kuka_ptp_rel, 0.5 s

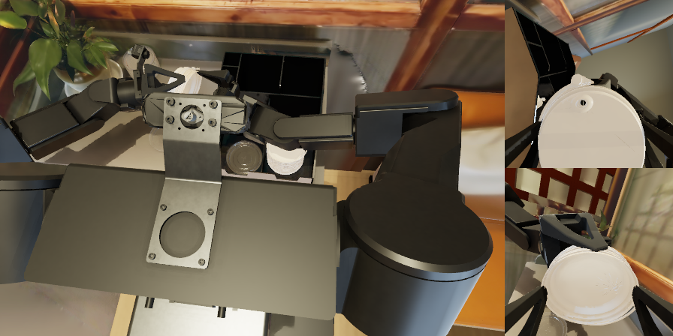R joints -55 22 101 -104 -39 -23 -17, 461 132 208, 30 94 17, 90 -34 27, 87. L joints 28 -60 -58 103 131 -27 -32, 470 150 211, 23 -97 0, -31 -8 95, 89. Torso joints 47. Base. Camera 56 -84 773, 39 11 -92, 12 -99 -7

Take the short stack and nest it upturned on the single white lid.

R: PTP_REL {A1 0.00, A2 0.40, A3 0.15, A4 -0.54, A5 -0.03, A6 -0.29, A7 0.17}
R: GRIP(83.8)
L: PTP_REL {A1 0.00, A2 0.00, A3 0.00, A4 0.16, A5 0.00, A6 -0.10, A7 0.10}
L: GRIP(99.9)
